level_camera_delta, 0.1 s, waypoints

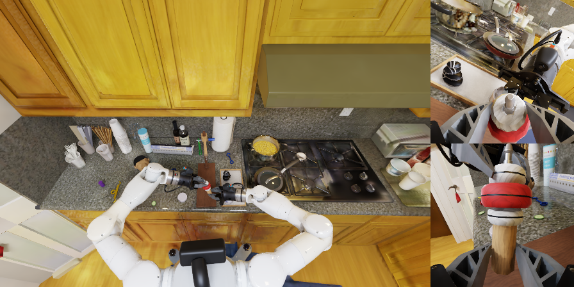R -42 1005 527, -94 26 22, 27 21 94, 23. L -70 941 549, 91 41 3, 20 -39 -90, 35. Camera 1111, -1 74 68, 100 1 0

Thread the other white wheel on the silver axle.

R501500501500500501477 L501504500501500501465
